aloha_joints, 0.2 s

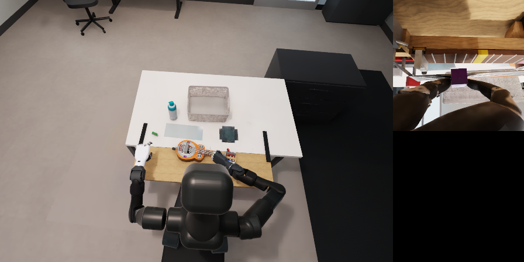R joints -45 -46 65 -13 -102 -3 8, 465 -94 89, 78 -1 -63, 3 100 3, 18, tips -16 97 166, -15 140 177, -33 104 137, -39 104 115, -53 104 115. L joints -8 30 18 -30 55 4 -35, 417 342 176, 51 -42 -75, 82 -2 57, 55, tips 41 99 150, 42 175 146, 50 116 106, 63 116 91, 86 113 82. Camera -88 29 1286, 52 3 -86, 8 -100 2
[-0.140, 0.521, 0.306, -0.525, 0.958, 0.076, -0.619, 0.92, 0.041, 0.099, 0.150, 0.042, 0.175, 0.146, 0.050, 0.116, 0.106, 0.063, 0.116, 0.091, 0.086, 0.113, 0.082, -0.786, -0.796, 1.128, -0.227, -1.773, -0.057, 0.134, 0.27, -0.016, 0.097, 0.166, -0.015, 0.140, 0.177, -0.033, 0.104, 0.137, -0.039, 0.104, 0.115, -0.053, 0.104, 0.115]

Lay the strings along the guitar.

[-0.140, 0.521, 0.306, -0.525, 0.958, 0.076, -0.619, 0.97, 0.041, 0.099, 0.150, 0.042, 0.174, 0.146, 0.050, 0.116, 0.106, 0.063, 0.116, 0.091, 0.086, 0.113, 0.082, -0.781, -0.798, 1.129, -0.223, -1.778, -0.052, 0.131, 0.00, -0.016, 0.096, 0.167, -0.015, 0.140, 0.177, -0.033, 0.104, 0.137, -0.039, 0.104, 0.115, -0.053, 0.104, 0.115]
